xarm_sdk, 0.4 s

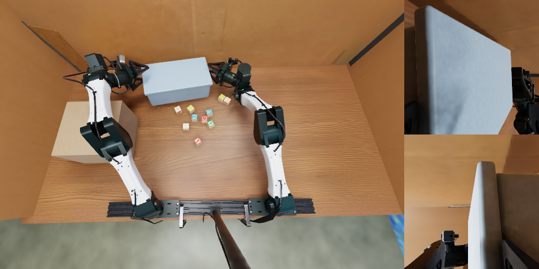R 652 -4 133, 53 85 0, -1 0 -100, 43. L 592 310 178, 57 -69 -45, 5 -51 86, 87. Camera 68 36 788, 33 1 -94, -2 -100 -2
right.set_servo_cartesian([651.6, -4.0, 132.6, -90.3, 0.8, -31.9])
right.set_gripper_position(403)
left.set_servo_cartesian([592.2, 309.9, 177.5, 117.5, -15.0, 32.0])
left.set_gripper_position(814)

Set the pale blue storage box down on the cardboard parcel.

right.set_servo_cartesian([647.3, 1.3, 141.0, -89.6, -0.1, -30.6])
right.set_gripper_position(401)
left.set_servo_cartesian([592.2, 309.0, 178.5, 117.6, -15.0, 32.2])
left.set_gripper_position(801)
